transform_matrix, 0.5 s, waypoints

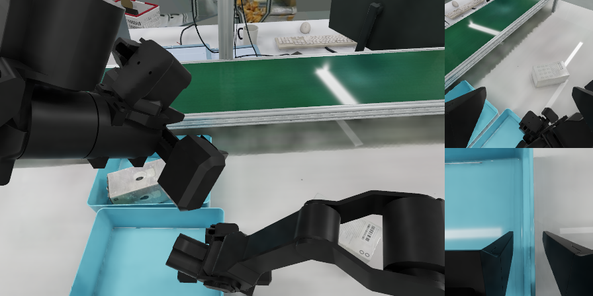R 205 40 57, 40 6 -92, -4 -100 -8, 29. L 225 61 460, 50 -60 -63, -78 -63 -1, 86. Camera -20 26 715, 66 1 -75, -2 -100 -3
right matrix: 0.917 -0.038 0.398 0.205 -0.069 -0.996 0.063 0.040 0.393 -0.085 -0.915 0.057; gripper: 0.029
left matrix: 0.388 -0.777 0.495 0.225 -0.498 -0.629 -0.597 0.061 0.775 -0.015 -0.631 0.460; gripper: 0.086

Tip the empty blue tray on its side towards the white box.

right matrix: 0.917 -0.028 0.397 0.208 -0.060 -0.996 0.066 0.042 0.394 -0.084 -0.915 0.048; gripper: 0.000
left matrix: 0.388 -0.777 0.495 0.225 -0.498 -0.629 -0.597 0.061 0.776 -0.015 -0.631 0.460
